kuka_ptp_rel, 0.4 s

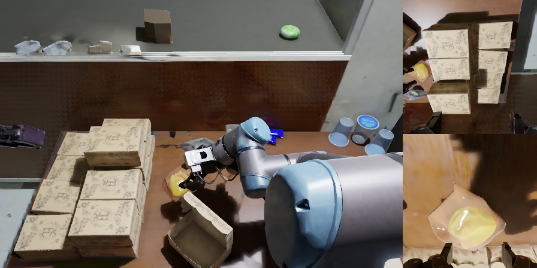R joints 97 -63 112 -149 -50 -73, 545 74 70, 6 67 -74, -100 9 0, 67. L joints 71 -127 111 -103 -82 -15, 374 360 425, 50 -2 -87, 2 100 -1, 88. Camera -1 3 862, 68 2 -74, 1 -100 -1

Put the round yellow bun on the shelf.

; hold
